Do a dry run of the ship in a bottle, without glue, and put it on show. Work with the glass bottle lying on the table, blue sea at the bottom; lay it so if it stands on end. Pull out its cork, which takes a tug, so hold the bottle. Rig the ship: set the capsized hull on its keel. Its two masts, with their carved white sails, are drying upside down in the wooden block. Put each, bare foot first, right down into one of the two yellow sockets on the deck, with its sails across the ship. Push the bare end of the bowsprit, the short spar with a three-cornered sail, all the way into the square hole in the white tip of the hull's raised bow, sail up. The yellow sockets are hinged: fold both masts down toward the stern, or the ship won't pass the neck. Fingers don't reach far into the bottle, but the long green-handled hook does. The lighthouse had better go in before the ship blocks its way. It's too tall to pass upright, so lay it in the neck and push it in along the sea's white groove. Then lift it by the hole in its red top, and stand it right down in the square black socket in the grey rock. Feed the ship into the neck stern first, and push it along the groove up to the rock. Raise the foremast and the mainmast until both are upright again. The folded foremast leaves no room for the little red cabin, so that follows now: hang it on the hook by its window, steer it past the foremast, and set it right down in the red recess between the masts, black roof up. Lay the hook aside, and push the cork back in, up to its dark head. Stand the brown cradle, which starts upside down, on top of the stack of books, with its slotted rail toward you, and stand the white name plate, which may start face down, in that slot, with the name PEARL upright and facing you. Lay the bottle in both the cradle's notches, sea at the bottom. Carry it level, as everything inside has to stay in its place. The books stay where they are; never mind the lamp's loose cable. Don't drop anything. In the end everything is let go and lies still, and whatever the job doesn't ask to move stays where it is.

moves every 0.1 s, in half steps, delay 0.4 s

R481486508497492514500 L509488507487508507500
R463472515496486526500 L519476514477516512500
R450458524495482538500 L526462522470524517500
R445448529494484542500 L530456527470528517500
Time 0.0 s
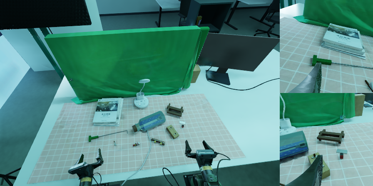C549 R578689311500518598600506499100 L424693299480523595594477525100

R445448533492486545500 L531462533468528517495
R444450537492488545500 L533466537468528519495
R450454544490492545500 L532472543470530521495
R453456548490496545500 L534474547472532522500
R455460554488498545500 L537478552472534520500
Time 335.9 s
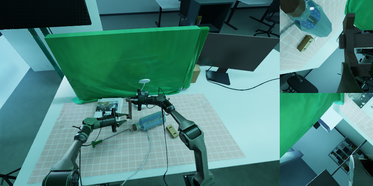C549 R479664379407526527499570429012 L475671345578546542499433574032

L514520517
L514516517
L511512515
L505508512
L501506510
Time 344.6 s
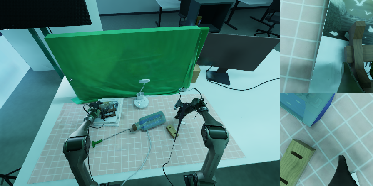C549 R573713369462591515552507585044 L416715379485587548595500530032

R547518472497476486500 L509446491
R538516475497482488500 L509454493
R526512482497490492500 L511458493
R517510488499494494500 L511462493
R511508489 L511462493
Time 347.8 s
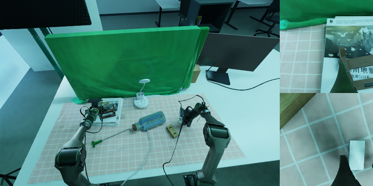C549 R587726363475596508527499596038 L418693378481569570598511515042

R488508501498500502492 L574480485526540506500
R490506501500500502492 L580484477524542504506
R494504501500502502492 L585486470524544504506
R496478500500502502492 L588490462522544502505
R496454498498502500492 L590492456518544500500
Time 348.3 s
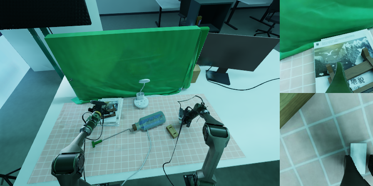C549 R586727363475596507527500596026 L428687378494551586598519495047

R498456498500502500494 L565496466512532499500
R475450490495506506500 L559500465510530499500
R452452478491510511500 L560502461509530495500
R438450472487512515500 L562504455507532495500
R427450469486516517500 L565504450507532493506
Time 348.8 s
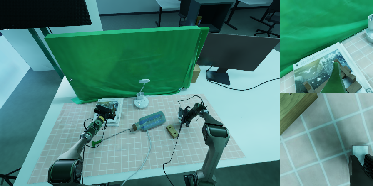C549 R584725363473596508528500596013 L443684372518538591593524472055

R423454467486516519500 L565504448505532492506
R419458464484518519500 L565504444505532492500
R444470473489512513500 L548506458503524494500
R444470471487512515500 L546508454503524492500
R439466468486514517500 L549508448501526492500
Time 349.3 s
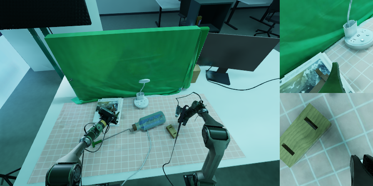C549 R574717360466594504535509593011 L454683365535532588586525456059

R427462463484518519500 L558508437501532492500
R444470473489512513500 L545508452499524494500
R444468473489512513500 L545508448499524492506
R438466470487514515500 L546508440499526490506
R425460463484516519500 L553508429499532488500
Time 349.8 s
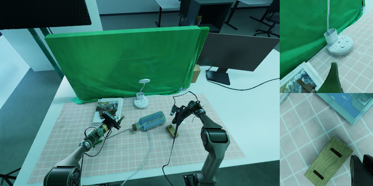C549 R561711355457590500543521588011 L463682356550527582578525443060

R444468471489512515500 L541508446497524492500
R444468471489512515500 L540508441497524492500
R438466470486512517500 L540508433495526489500
R425460467484516519500 L547510420495532488500
R446468475489512513500 L538508439495524489500
